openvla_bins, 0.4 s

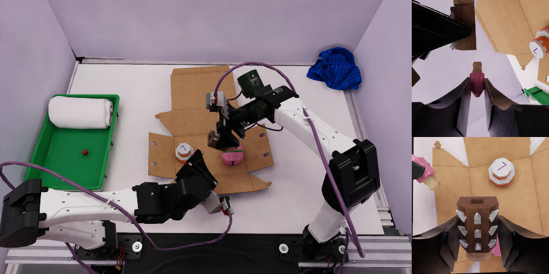R 35 5 889, -80 37 48, 2 -77 64, 46. L -23 56 838, 43 -47 77, -49 59 64, 17. Camera 943, 0 -52 -85

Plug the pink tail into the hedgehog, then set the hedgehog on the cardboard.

128 128 127 137 116 114 4 132 127 130 129 127 130 0
